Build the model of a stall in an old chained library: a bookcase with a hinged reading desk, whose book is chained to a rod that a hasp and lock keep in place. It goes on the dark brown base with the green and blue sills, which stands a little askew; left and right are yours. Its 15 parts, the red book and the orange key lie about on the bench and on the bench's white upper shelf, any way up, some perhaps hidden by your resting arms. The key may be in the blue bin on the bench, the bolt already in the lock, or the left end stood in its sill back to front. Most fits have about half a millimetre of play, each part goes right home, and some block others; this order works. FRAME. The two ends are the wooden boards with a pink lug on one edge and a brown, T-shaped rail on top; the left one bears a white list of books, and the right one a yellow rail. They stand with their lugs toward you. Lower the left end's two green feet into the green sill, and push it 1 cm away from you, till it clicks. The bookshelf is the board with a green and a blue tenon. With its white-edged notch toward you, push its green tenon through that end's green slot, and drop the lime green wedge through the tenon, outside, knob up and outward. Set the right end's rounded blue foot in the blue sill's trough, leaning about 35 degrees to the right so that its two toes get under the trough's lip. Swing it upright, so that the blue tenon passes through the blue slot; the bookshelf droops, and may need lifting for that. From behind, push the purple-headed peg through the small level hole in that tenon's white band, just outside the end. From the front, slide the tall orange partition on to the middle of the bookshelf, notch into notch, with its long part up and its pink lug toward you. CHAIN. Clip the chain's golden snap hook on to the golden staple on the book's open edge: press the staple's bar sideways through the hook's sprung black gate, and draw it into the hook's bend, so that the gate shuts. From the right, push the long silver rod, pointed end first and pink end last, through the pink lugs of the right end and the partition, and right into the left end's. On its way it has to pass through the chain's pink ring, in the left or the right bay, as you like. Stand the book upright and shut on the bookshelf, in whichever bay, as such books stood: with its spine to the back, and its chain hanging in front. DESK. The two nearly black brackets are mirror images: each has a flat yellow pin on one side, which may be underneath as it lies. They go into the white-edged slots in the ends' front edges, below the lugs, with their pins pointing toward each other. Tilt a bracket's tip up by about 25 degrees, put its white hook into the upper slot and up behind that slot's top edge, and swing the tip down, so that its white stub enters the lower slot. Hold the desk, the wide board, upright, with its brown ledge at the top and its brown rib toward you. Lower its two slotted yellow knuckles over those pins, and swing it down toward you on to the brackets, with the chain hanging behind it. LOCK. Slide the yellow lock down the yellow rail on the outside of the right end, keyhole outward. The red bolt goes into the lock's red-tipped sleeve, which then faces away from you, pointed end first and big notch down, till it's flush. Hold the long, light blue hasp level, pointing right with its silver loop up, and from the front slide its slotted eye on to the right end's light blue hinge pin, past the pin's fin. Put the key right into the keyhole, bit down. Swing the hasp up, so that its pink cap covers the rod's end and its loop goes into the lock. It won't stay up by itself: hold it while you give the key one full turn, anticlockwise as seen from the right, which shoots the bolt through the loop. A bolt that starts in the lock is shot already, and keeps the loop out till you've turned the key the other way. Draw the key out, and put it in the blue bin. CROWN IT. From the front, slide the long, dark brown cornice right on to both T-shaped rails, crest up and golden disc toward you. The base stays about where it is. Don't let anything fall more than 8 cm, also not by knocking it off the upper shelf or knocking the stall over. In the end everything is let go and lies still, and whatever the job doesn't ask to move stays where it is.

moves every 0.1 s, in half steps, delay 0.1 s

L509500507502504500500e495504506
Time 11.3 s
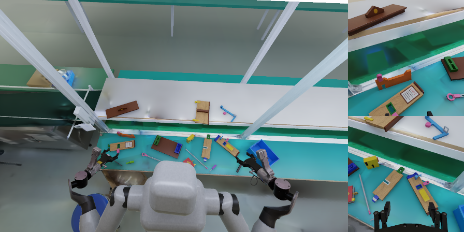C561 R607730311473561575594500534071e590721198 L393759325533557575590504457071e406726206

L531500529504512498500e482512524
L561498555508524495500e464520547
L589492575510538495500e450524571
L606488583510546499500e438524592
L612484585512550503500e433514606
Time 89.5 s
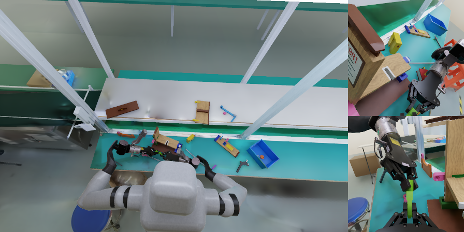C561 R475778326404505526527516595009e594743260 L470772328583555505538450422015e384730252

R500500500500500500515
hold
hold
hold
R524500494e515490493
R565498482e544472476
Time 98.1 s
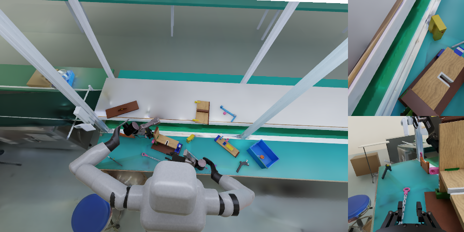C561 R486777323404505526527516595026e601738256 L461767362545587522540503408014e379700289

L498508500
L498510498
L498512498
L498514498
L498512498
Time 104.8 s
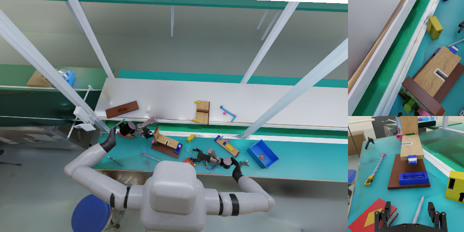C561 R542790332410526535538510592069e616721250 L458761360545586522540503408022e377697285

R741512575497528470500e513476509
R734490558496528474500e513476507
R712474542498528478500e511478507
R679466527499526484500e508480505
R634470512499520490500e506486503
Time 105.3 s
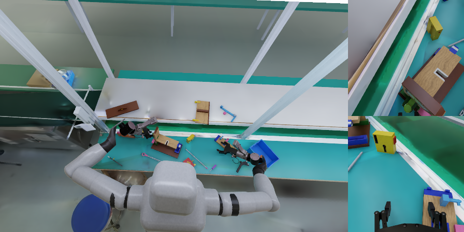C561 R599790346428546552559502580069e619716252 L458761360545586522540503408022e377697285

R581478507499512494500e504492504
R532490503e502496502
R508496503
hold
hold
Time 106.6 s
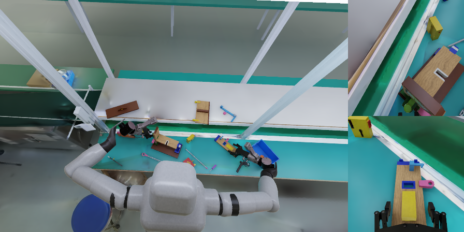C561 R619793343438550560570500572069e619716252 L458761360545586522540503408022e377697285

hold
hold
R494506505
R489508509
R487510511
R489508511
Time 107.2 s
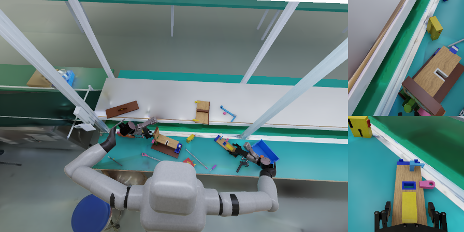C561 R618794344438550560570500572069e619716252 L458761360545586522540503408022e377697285

R491508511
R493506509
R495504506
R494504505
R493506507
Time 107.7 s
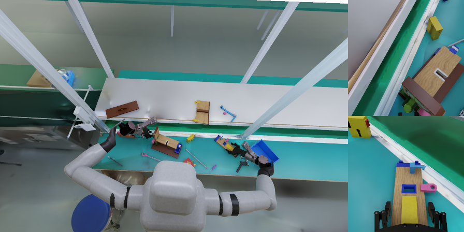C561 R616795346438550560570500572069e618718254 L458761360545586522540503408022e377697285

R493506507
R494504505
R496504504
R496504504
R496504504
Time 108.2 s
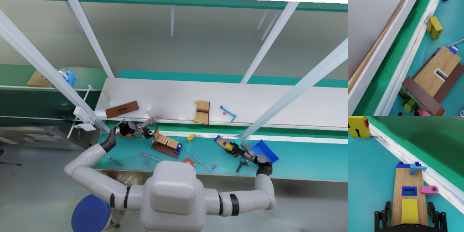C561 R614796347438550560570500572069e617719254 L458761360545586522540503408022e377697285

R496504504
R496504504e503494508
R496504504e503494510
R500504502
R498502504
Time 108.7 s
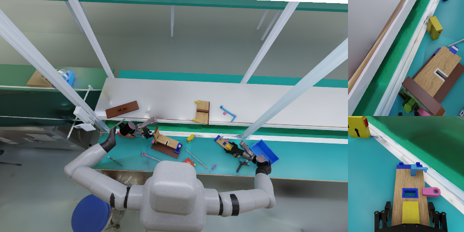C561 R613798348438550560570501572069e617718256 L458761360545586522540503408022e377697285

R496502504
R494504505
R496504504
hold
hold
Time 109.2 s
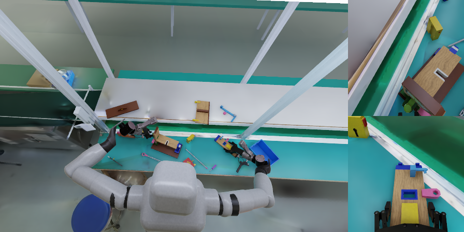C561 R613798349438550560570500572069e617719256 L458761360545586522540503408022e377697285

hold
hold
R498500500500500500460
R498500500500500500460
R500500500500500500460
R500500498500500500460
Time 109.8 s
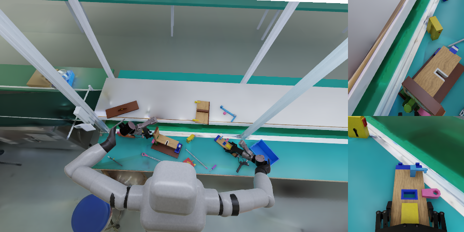C561 R612798349438550560570500572064e617719256 L458761360545586522540503408022e377697285

R500500498500500500460
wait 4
R502488500
R502476500
R502466504
R500466504
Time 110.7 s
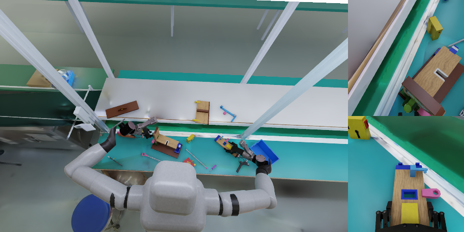C561 R612796348438550560570501572064e618717255 L458761360545586522540503408022e377697285

R500466504
R502478504
R502490504
R500496502
R500496504
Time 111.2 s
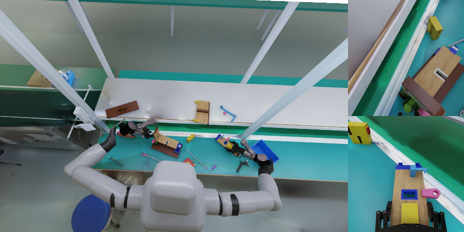C561 R612791348438551560569501572064e620713253 L458761360545586522540503408022e377697285

R502496504
R502496504
R500496504
R500496504
R500496504
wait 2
R496502498e500502498
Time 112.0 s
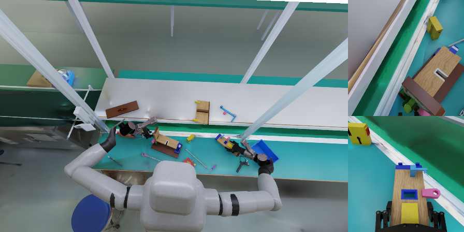C561 R613791349438550560570500572064e620713253 L458761360545586522540503408022e377697285

R484504497502496498490e497504494
R465512491504490496490e497508488
R449512488506488495490e494514482
R439510487507486493490e494516474
R432506484513484491490e493516468
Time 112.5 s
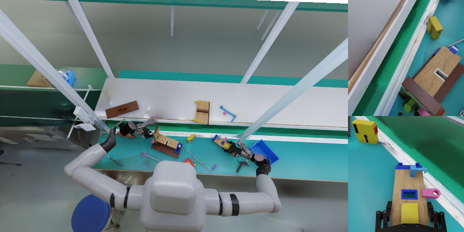C561 R605792348436551558565495576064e619715250 L458761360545586522540503408022e377697285

R430500482517482486490e491516461
R434492480519482484490e490516455
R442478483525482482490e490514449
R452468482528482477490e489508445
R464458483532484473490e489504441
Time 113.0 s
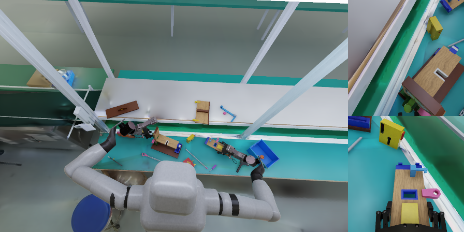C561 R590789345435551557548470582064e617718239 L458761360545586522540503408022e377697285

R476450482533486469490e486498437
R484442479533486467490e486492435
R492436479533486465490e486486437
R500434478533488463490e487480439
R502434478529488461490e487476443
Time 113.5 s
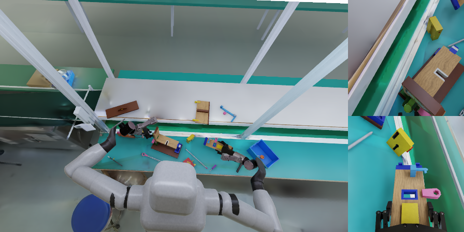C561 R586774341443551564522434572064e614717224 L458761360545586522540503408022e377697285

R502438476525488462490e490474449
R500442478525488466490e490472455
R500452478519488470490e491474461
R498462480514490475490e491478471
R499472486510492479490e494482478
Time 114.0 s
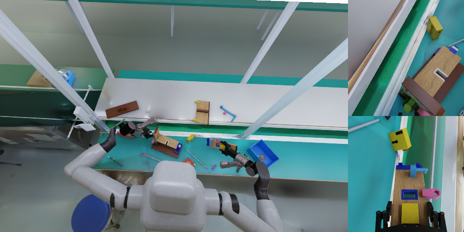C561 R587759337453553570490417556064e611711213 L458761360545586522540503408022e377697285

R497486490507496487490e497488486
R497496494e497494494
hold
hold
hold
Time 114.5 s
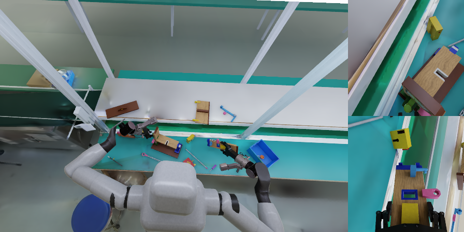C561 R587757335455553571483416552064e611709210 L458761360545586522540503408022e377697285

hold
R500500502e502498504
R499502510502500500490e505500508
R498506518508498497490e507504513
R494510529512498495490e508506517
R489510535515498493490e510508523
R483508540519494490490e512508527
